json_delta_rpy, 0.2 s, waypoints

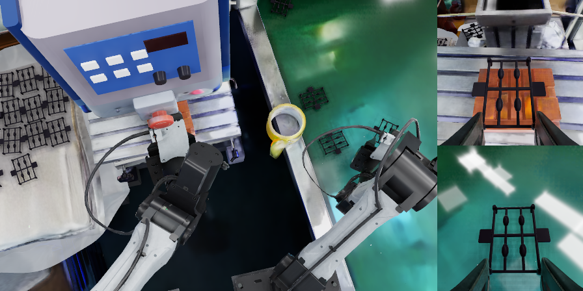R 261 -477 45, 65 -53 -55, -63 -78 1, 40. L 320 6 291, 83 6 -55, 7 -100 -1, 40. Camera 46 -29 1212, 25 -5 -97, -22 -98 0

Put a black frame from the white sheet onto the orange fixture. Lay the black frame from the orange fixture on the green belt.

{"right": {"position": {"x": -0.6, "y": 0.1, "z": -2.7}, "rotation": {"roll": 0.4, "pitch": 0.1, "yaw": -0.1}, "grip": 0.36}, "left": {"position": {"x": 2.0, "y": -0.4, "z": -2.0}, "rotation": {"roll": -0.2, "pitch": 0.2, "yaw": -0.6}, "grip": 0.35}}
